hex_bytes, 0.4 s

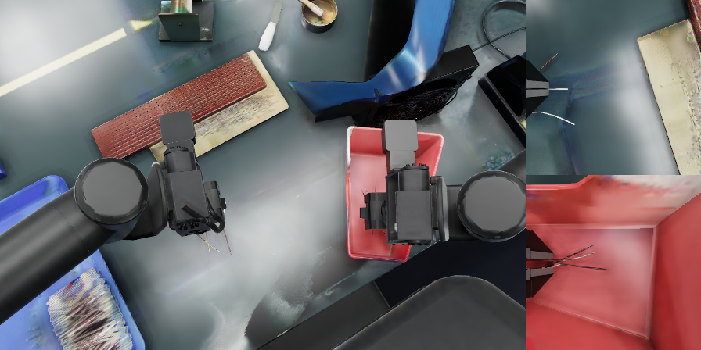R 195 806 148, 0 99 11, 100 0 -1, 8. L -100 791 143, 0 100 0, 98 0 20, 1. Camera 836, 0 96 27, 100 0 0

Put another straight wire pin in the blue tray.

800800800800800800EB97FA80D80D800800800FFF
